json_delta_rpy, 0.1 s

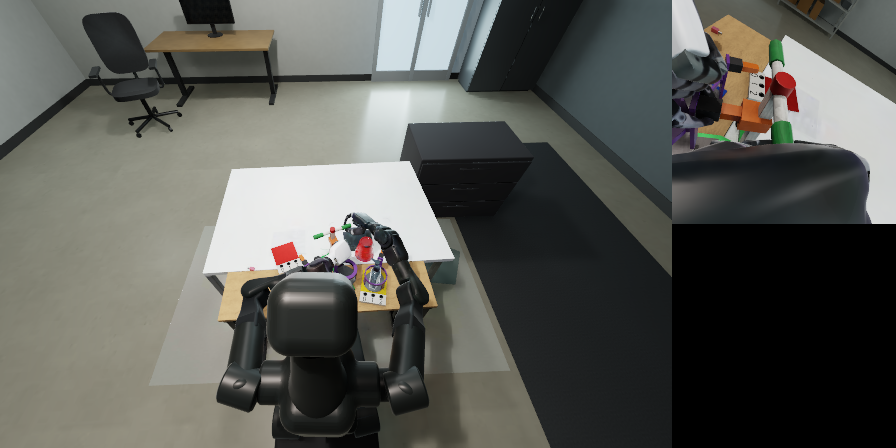R 634 -61 218, -5 86 -50, 85 30 43, 17, tips -53 95 164, -58 131 177, -50 91 113, -69 94 108, -86 95 101. L 543 -34 157, 65 33 -68, 44 -90 -1, 21, tips -5 118 151, -4 164 160, 16 107 102, 27 112 103, 43 113 105. Camera -95 -35 1141, 63 1 -78, 2 -100 0

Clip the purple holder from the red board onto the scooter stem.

{"right": {"grip": 0.00}, "left": {"position": {"x": 2.9, "y": 1.5, "z": 0.1}, "grip": 0.00}}
